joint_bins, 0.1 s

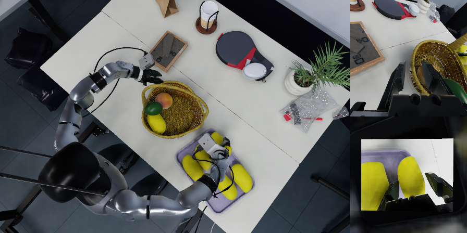R joints -79 -66 97 40 29 -16 33, 391 -240 49, 51 24 -83, 86 -12 49, 64. L joints -75 49 -53 44 -75 40 -30, 435 116 108, 57 -63 -53, -51 -77 37, 33. Camera 146 -216 1075, 20 18 -96, 65 -76 0

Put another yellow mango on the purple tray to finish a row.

128 128 128 128 128 128 128 200 128 128 128 127 127 128 129 108
